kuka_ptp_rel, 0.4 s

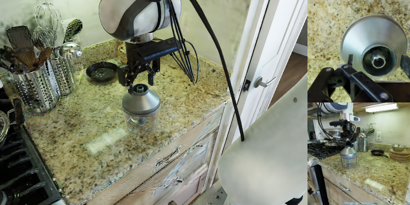R joints -3 -16 2 -144 0 128 -2, 432 -8 169, -2 0 -100, -2 100 0, 76. Camera -53 316 580, 62 -48 -63, -61 -79 0

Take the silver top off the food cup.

PTP_REL {A1 0.04, A2 0.17, A3 0.05, A4 0.18, A5 -0.21, A6 -0.22, A7 0.28}
GRIP(76.0)
